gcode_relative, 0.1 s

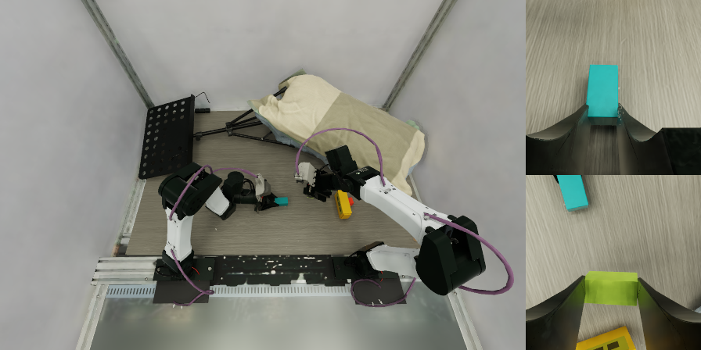R 254 -141 100, 27 59 -76, 96 -21 18, 51. L 245 -19 18, 3 -98 -21, -100 -4 1, 26. Camera -110 13 854, 49 2 -87, -1 -100 -3

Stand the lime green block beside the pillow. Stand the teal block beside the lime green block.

T1 G91 G1 X-1.1 Y2.8 Z-9.2 A-0.9 B1.7 C0.6 S9.5
T2 G91 G1 X0.0 Y0.3 Z0.0 A0.0 B0.0 C0.0 S0.0
